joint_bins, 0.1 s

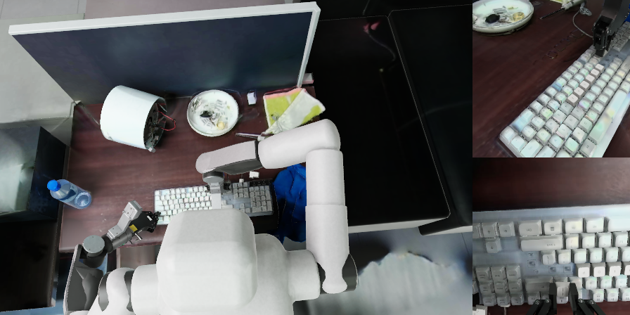R joints 95 8 -123 -97 4 0 58, 303 23 49, 0 0 -100, 6 100 0, 14. L joints 54 34 -22 -118 -10 8 -48, 246 250 33, 49 -57 -65, -76 -65 0, 0. Camera 5 -33 1188, 35 -2 -94, -9 -100 -2

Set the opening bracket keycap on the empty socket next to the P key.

128 126 128 128 128 128 128 38 128 128 128 128 128 128 128 0
